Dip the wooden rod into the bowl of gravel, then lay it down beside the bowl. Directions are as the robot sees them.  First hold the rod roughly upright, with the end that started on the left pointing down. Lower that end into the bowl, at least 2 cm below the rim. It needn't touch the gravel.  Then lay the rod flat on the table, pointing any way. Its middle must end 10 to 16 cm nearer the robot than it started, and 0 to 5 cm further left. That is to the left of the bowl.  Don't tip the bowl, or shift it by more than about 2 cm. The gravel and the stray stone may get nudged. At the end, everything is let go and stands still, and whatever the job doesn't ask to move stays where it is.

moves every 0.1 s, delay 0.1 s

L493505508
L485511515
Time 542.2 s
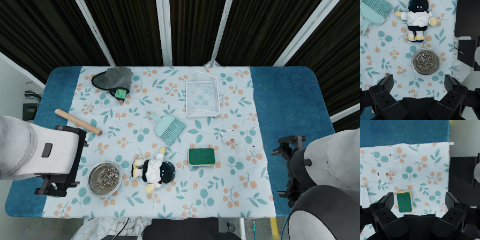C569 R560612255500600501493501400085e553528136 L435611261502600502495502400085e427528141

L471521530500501501500
L458531543500503503500
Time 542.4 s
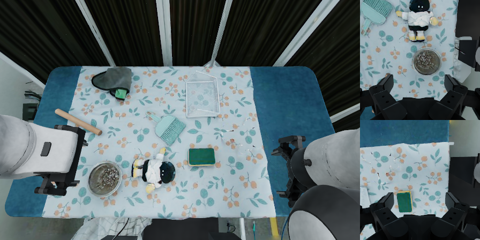C569 R560612255500600501493501400085e553528136 L434611263502600503496503400085e427527143

L449539553499505505500
L446544557499507506500
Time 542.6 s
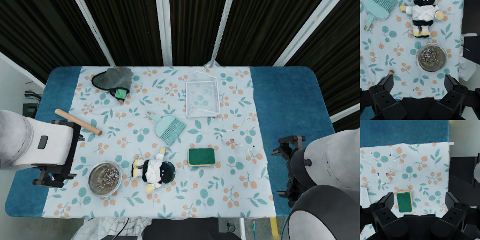C569 R560612255500600501493501400085e553528136 L428615268501600505495505400085e427525148

L446546559499509508500
L446547560499511509500
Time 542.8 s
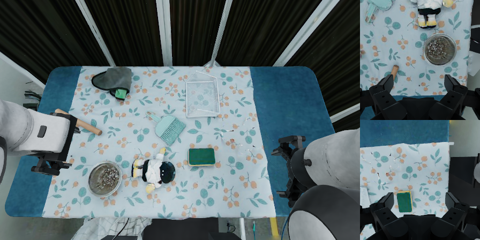C569 R560612255500600501493501400085e553528136 L421620275499600505492505400085e427522157

L447547559499512511500
L447547559499513512500
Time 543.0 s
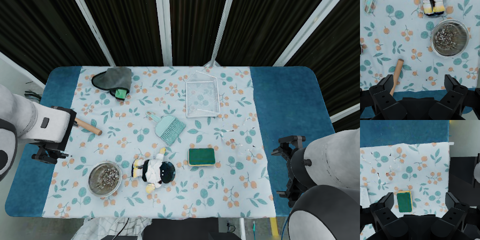C569 R560612255500600501493501400085e553528136 L414626283495600506487505401085e427520168

L447549559500515513500
L447551558500516514500
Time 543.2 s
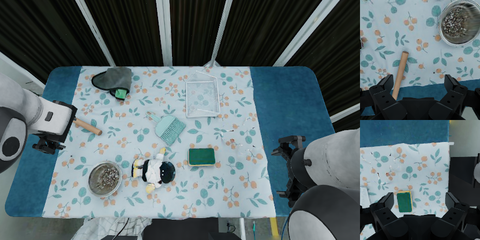C569 R560612255500600501493501400085e553528136 L407632290489599507481505402085e426520179

L448553557501516514500
L449555556501517514500
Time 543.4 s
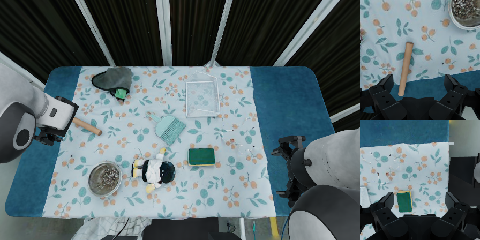C569 R560612255500600501493501400085e553528136 L400638298483598509473504404085e426520190

L451557554501516513500
L452559553501514512500
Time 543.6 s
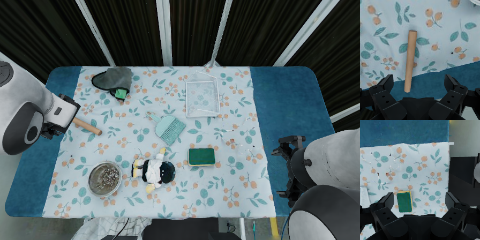C569 R560612255500600501493501400085e553528136 L393645305477597512466503406085e425523200

L459554545500511509500
L466547538500507506500
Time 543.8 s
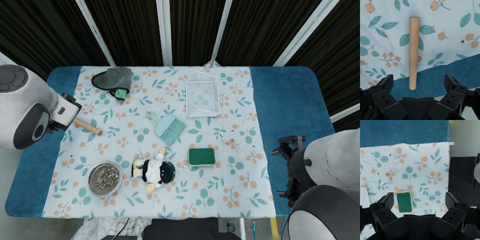C569 R560612255500600501493501400085e553528136 L387653311472595514460502409085e423526210

L477532527500505503500
L485519519500504502500
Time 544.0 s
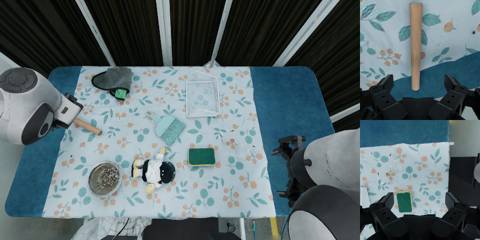C569 R560612255500600501493501400085e553528136 L383659316471594514457500410085e422530218

L491509512500503502500
L494504508
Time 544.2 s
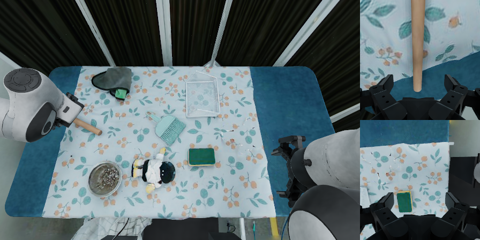C569 R560612255500600501493501400085e553528136 L382662318470594514457500410085e422532221

L495502505
L495503504
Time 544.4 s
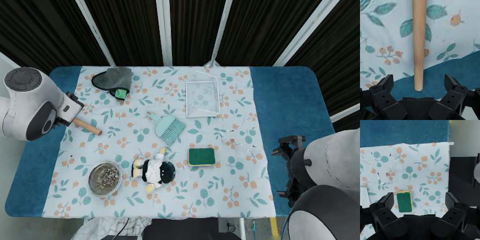C569 R560612255500600501493501400085e553528136 L381662319470594515456500410085e422533222

L496504503
L496504502
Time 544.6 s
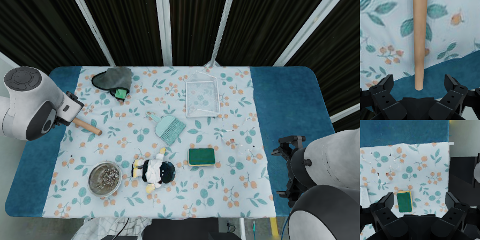C569 R560612255500600501493501400085e553528136 L381662319470594515456500410085e422533222

L496505502
L496505502
L496505502
L496505502
L496505502
L496504502
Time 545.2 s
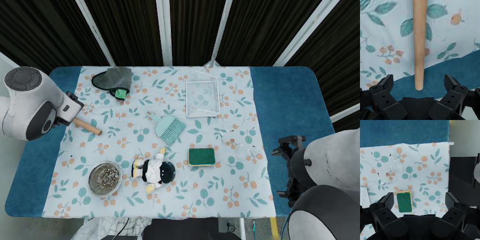C569 R560612255500600501493501400085e553528136 L381662319469594515456500410085e422533222

L496503502
L497502502
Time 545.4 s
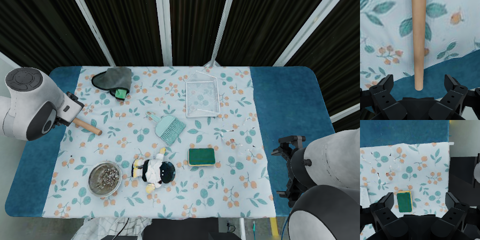C569 R560612255500600501493501400085e553528136 L381662319469594514455499411085e421533222

L498501502
L498500502
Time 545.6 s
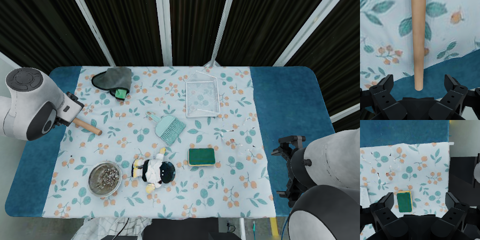C569 R560612255500600501493501400085e553528136 L380663319469594514455499411085e421533222

hold
hold
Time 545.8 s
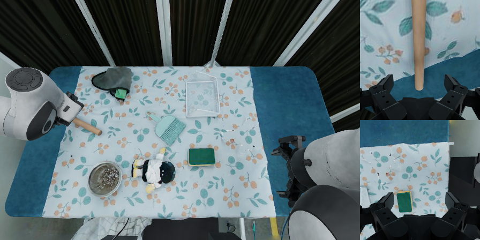C569 R560612255500600501493501400085e553528136 L380663319469594515455499411085e421533223

hold
hold
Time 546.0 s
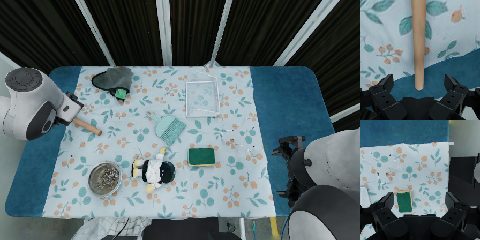C569 R560612255500600501493501400085e553528136 L380663319469594515455499411085e421533223

hold
L501508500
L501515499
L501529499500500500492
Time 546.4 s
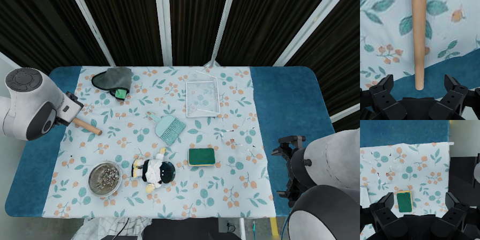C569 R560612255500600501493501400085e553528136 L380663319469594515454499411085e421534223

L501540498500499500492
L501544498501498499486
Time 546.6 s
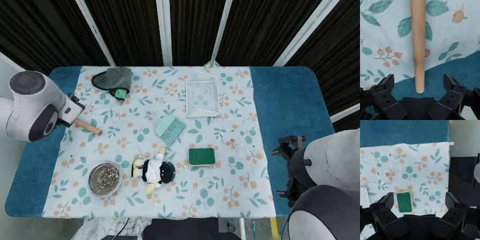C569 R560612255500600501493501400085e553528136 L380667319469594515453499412080e421535225

L502544499501497500492
L502533501501497500486
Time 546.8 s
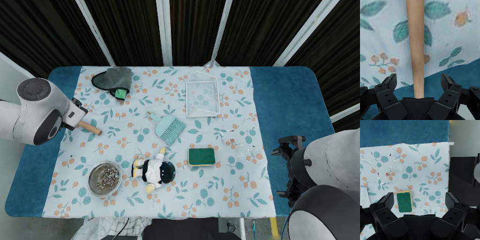C569 R560612255500600501493501400085e553528136 L380674318470594515453499412071e420538229

L502523503501497501492
L502513505501498501486
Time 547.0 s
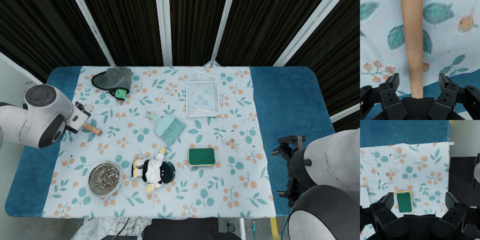C569 R560612255500600501493501400085e553528136 L380679318470594515453499412063e420541232

L502507505501498501492
L501502504501498501494
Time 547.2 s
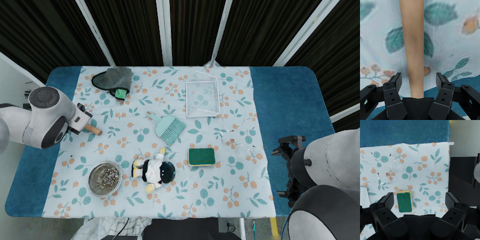C569 R560612255500600501493501400085e553528136 L380682318470594515453499412055e420542234

L501500503501497501500
L502499502501497501500
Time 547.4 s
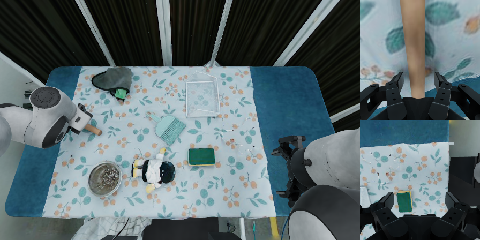C569 R560612255500600501493501400085e553528136 L380682318470594515453499412052e420543234

L502499502501497500500
L503499501
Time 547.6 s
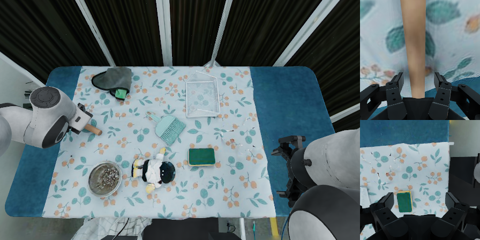C569 R560612255500600501493501400085e553528136 L380682319470594515453499412052e420543234

L503499501
L503500501
L503500501
L503500501
L503500501
L503499501
L503499501
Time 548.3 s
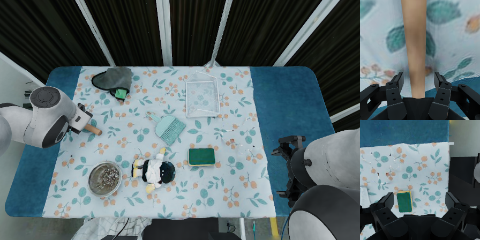C569 R560612255500600501493501400085e553528136 L380682319470594515453500411052e420543234

L502499501
hold
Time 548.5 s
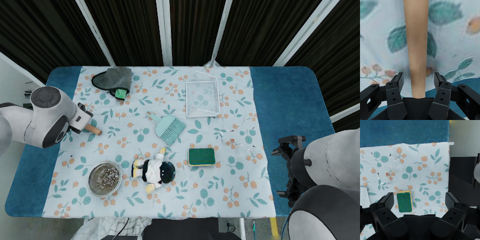C569 R560612255500600501493501400085e553528136 L380682319470594515454500411052e420543234

hold
hold
L501500500500499501460
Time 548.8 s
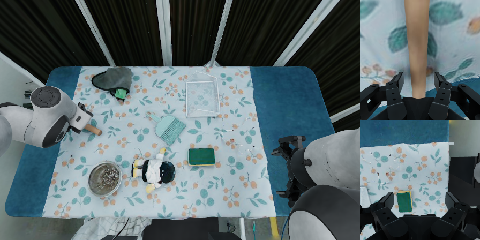C569 R560612255500600501493501400085e553528136 L380682319470594516454500411052e420543234

L501500500500499501460
L501500499500499501460
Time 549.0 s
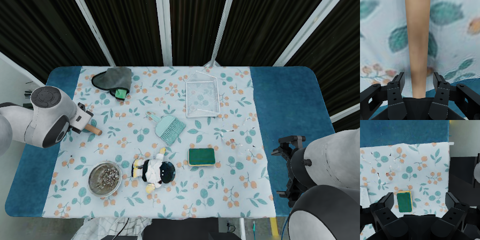C569 R560612255500600501493501400085e553528136 L380682319470594516455500411043e421543234

L500500499500500500462
L499500499500500500472
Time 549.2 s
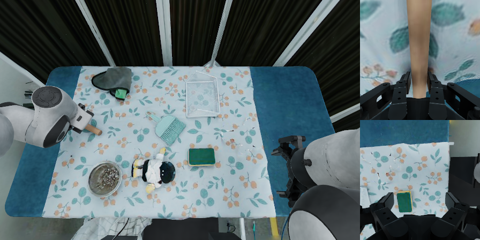C569 R560612255500600501493501400085e553528136 L381682319470594516455500411027e421543235

L499500499500500500475
L499500499500500500475
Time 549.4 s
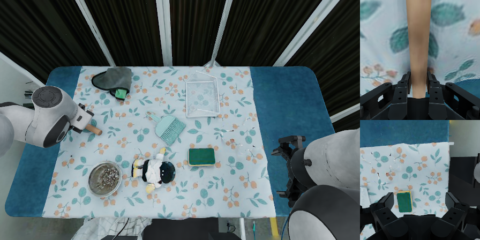C569 R560612255500600501493501400085e553528136 L381682319470594516455500411025e421543234

L499500499500500500475
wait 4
L499494499
L499487499
L502472496498500496490
L504457494496500492490
L510444485493499484490
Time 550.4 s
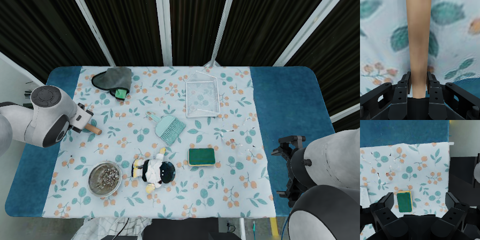C569 R560612255500600501493501400085e553528136 L381681319471594515456501410025e420542233

L514435477491499479490
L522433464489500475490
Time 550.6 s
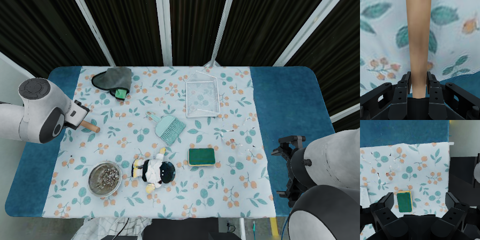C569 R560612255500600501493501400085e553528136 L381674319477597512458501409025e417538229

L530434455489501473490
L540440446489502472490
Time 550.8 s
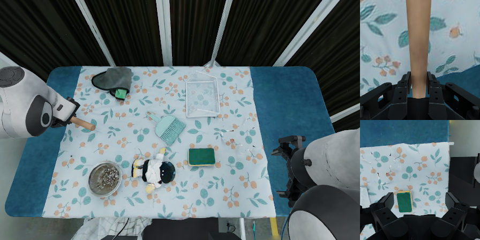C569 R560612255500600501493501400085e553528136 L383666315489599506460501408025e415534222

L546445441489502472490
L538461452493503480490
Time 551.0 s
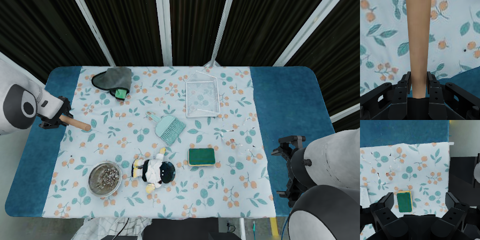C569 R560612255500600501493501400085e553528136 L386657309502600501461501408025e415530215

L536468456494503482490
L536472458495503482490
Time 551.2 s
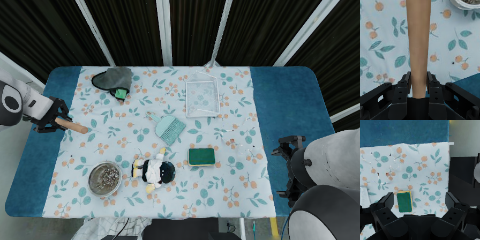C569 R560612255500600501493501400085e553528136 L390652303512599496462501408025e417527210

L538473456494502480490
L538471455494502479490
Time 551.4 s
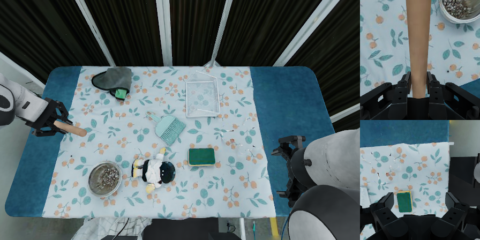C569 R560612255500600501493501400085e553528136 L394649298520598493462501407025e418526207

L539470453494502479490
L538471455495502480490
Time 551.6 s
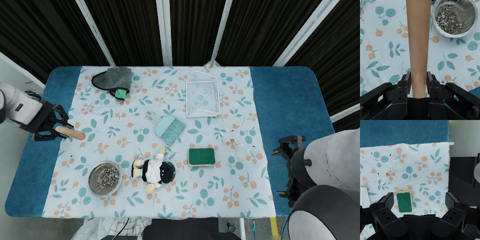C569 R560612255500600501493501400085e553528136 L398646293528595489463500407025e418525204

L539473454495501479490
L539474453495501478490
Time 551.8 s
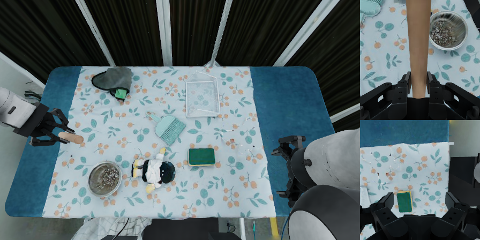C569 R560612255500600501493501400085e553528136 L402643288537592486464500407025e419524202

L537476456496501479490
L538477455496501478490
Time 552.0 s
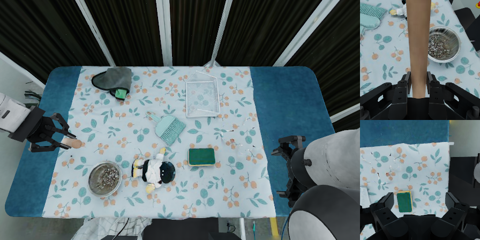C569 R560612255500600501493501400085e553528136 L406641282545587482464499407025e420523199

L540478455496500477490
L537480460497500479490
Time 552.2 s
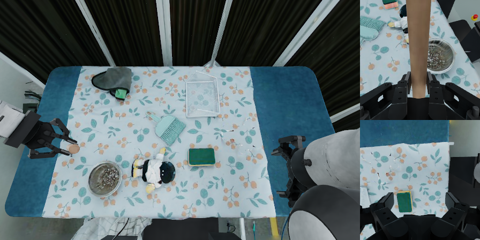C569 R560612255500600501493501400085e553528136 L409639276553582479465499406025e420522198

L537481460496500477490
L537481460495500474490
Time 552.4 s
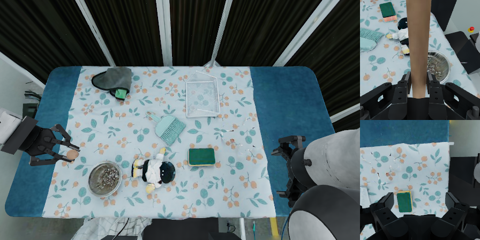C569 R560612255500600501493501400085e553528136 L413637271560576477466498406025e420522197

L536483462494499471490
L533486466494499470490
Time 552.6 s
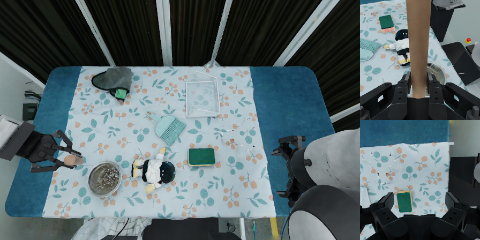C569 R560612255500600501493501400085e553528136 L417635266568568474467498406025e420522196

L527496475494498470490
L523505482494498470490
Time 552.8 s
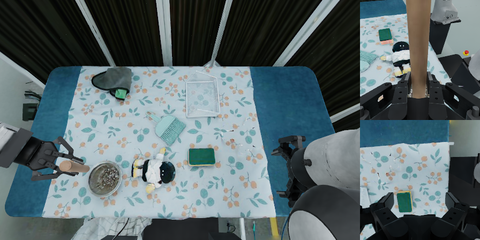C569 R560612255500600501493501400085e553528136 L421634260576559472467497405025e418523197

L518515490496499474490
L514519496498499479490
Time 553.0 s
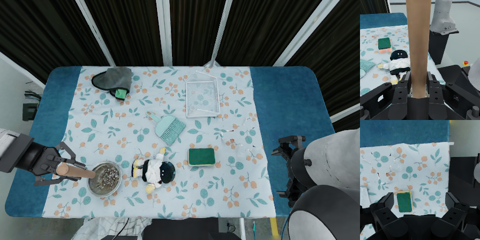C569 R560612255500600501493501400085e553528136 L423636257582549471468496405025e415524201

L511515501500500484490
L509510505501500488490
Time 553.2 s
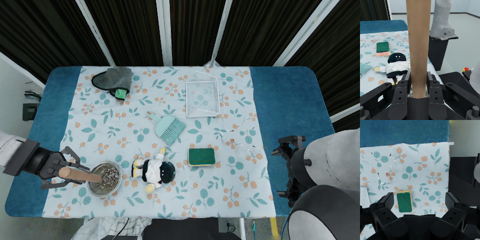C569 R560612255500600501493501400085e553528136 L424641255586541470469496405025e411527206

L507506507503500491490
L506503508504500493490
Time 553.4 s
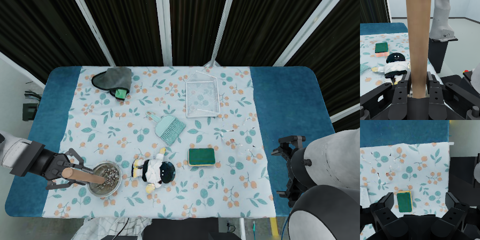C569 R560612255500600501493501400085e553528136 L424644255587538469469495405025e409529210

L506502507504500494490
L506502507504499494490
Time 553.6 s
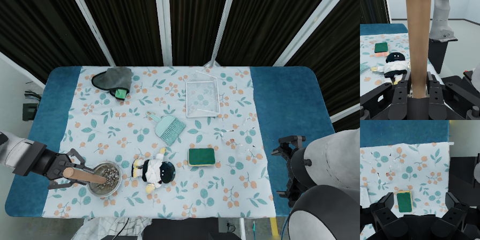C569 R560612255500600501493501400085e553528136 L424646255587537469468495405025e408530211

L506500507504499495490
L506501506505499495490
